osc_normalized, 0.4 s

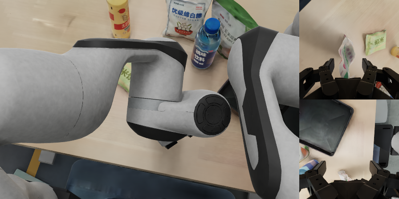R 326 -253 306, -1 2 -100, -100 1 1, 85. L 303 -55 144, 32 23 -92, 62 69 38, 57. Camera -21 -70 1031, 36 8 -93, 21 -98 0

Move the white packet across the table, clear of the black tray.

[0.000, 0.000, 0.000, 0.000, 0.000, 0.000, -1.00, 0.029, 0.022, -0.099, 0.005, -0.002, -0.003, -0.32]
